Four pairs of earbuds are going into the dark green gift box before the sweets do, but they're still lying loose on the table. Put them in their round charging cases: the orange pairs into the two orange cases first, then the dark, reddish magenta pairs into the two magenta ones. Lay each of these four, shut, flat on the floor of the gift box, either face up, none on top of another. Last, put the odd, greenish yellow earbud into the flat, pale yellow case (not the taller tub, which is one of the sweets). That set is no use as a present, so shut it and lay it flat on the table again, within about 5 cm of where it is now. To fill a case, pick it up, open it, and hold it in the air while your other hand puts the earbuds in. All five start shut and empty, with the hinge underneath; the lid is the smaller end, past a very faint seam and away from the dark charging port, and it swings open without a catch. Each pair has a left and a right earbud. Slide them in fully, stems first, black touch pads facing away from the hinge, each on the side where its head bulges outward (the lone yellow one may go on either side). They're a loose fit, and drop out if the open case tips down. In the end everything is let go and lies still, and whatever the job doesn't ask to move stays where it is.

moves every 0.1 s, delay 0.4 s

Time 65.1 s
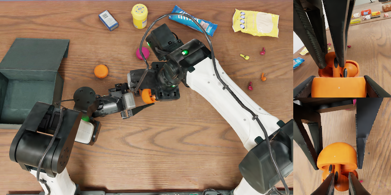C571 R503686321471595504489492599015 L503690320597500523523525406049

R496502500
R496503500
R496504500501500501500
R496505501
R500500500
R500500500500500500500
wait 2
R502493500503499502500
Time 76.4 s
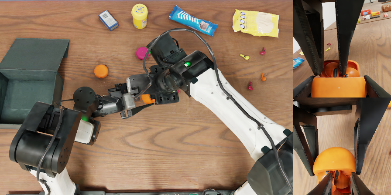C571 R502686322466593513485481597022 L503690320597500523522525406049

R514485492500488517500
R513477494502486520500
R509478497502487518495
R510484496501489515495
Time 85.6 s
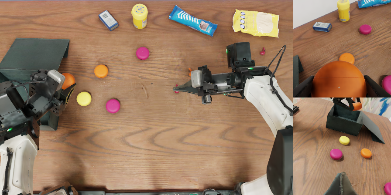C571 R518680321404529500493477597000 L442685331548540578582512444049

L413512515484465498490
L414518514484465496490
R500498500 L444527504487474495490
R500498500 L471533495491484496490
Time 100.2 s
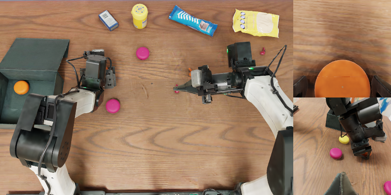C571 R518680322404530501494477597000 L458725356495573568600501506066

L500498500500500500484
L501498500500500500492
L501498500500500500492
L509468507505501499492
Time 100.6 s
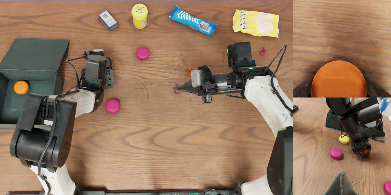C571 R518680322404530501494477597000 L458725356495573569600501506050

L517437513510502498490
L525439499514513500490
L529448486518524502490
L532469472516533504490
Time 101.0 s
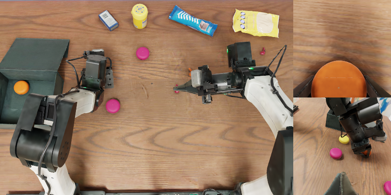C571 R518680322404530501494477597000 L458725356495573568600501506049

L536488464512539507490
L543486467514543506490
L548479469518545504490
L549482467518545501490
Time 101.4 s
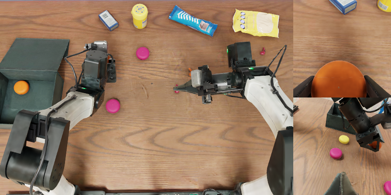C571 R518680322404530501494477597000 L464709357503561579600500496049

L549489464516545500490
L549492462515546498490
L549494461515546496490
L548489466516546494490
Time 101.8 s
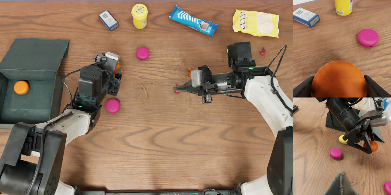C571 R518680322404530501494477597000 L474705350531547583592508462049

L549481471518546492490
R496484504505501495500 L548479469518546490490
R493468509510503489500 L547479467517545488490
R485470509510506480500 L545486459513546487490
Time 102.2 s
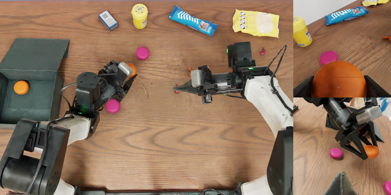C571 R518680322404530501494477597000 L488699344564530571570516430049

R477483505506508473500 L543492456510546487490
R474508505499512468500 L529502457501535492490
R477522509496516465500 L513513460491522498490
R482532513496518463500 L503509471492512501490
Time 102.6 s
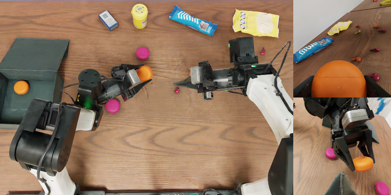C571 R517674324406534504493469595000 L502694339590508544540527412049

R486537517498518462500 L502506479495508501490
R498544513496515469500 L502504484497506501490
R509549506493512477500 L502503486497505501490
R513537503494509486500 L501503487497505501490
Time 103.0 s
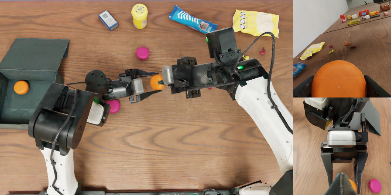C571 R506671322419558509487468594000 L510694331599498516516529406049

R510527501495506491500 L501503487497504501490
R507525499495504493500 L501502487498504500490
R506523498495503494500 L501502488498504500490
R506523498495503494500 L501502488498504501490
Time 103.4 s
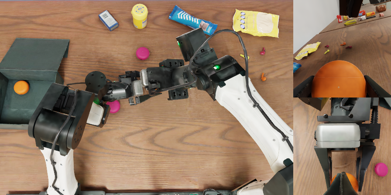C571 R502678323438577515488472595000 L510694330599499514514527405049

R505523498495502495500 L501504488497504501490
R505523497495502495500 L501503488498504501490
R505523497494502495500 L501502488499504501490
R504522497495502495500 L501502488499504501490
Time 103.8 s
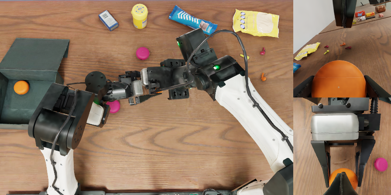C571 R503679324440578516490472596000 L510694330599498514514527405049

R504522497495502495500 L501502488499504501490
R504522497495502495500 L501502488499504501490
R504522498495502495500 L501502488499504501490
R505522498495502495500 L501500490500503500490
R504522498495502495500 L501500491
R504522497495502495500 L501500491
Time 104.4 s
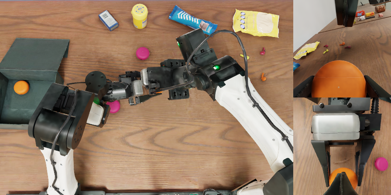C571 R504679324440578516490472596000 L510694330599499514513526404049

R504522497495502495500 L501500491
R505522498495502495500 L501500491
R505522498495502495500 L501500491
R504522498495502495500 L502500491
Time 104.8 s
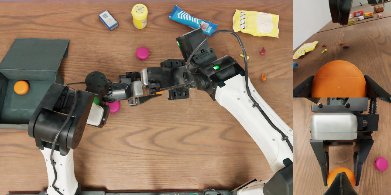C571 R504679324440578516490472596000 L510695329599499513512525404049

R504522497495502495500 L502500491
R504522497495502495500 L501500492
R504522498495502495500 L501500492
R505522498495502495500 L501500492
R505522498495502495500 L501500492
R504522497495502495500 L501500492
R503528500495501498500 L501500492
R502534503494500500500 L501499494
R500539504494498502500 L500498496
R501541505493498503500 L500498498
R501540504494497504500 L500497498
R500538503494496505500 L500497499
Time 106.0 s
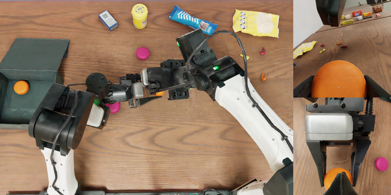C571 R503680324440578516490472596000 L510696327599499512511525404049

R504533500494497503500 L500497499
R509528497494498501500 L500497499
R513521497495498500500 L500497499
R515518497496498501500 L500497499
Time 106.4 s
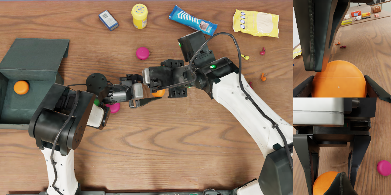C571 R503687328435574515490473596000 L510696327599500511511525404049

R516519497495498501500 L500497499
R517521495494498500500 L500497499
R516523495495498498500 L500497500
R514524495495499496500 L500497500
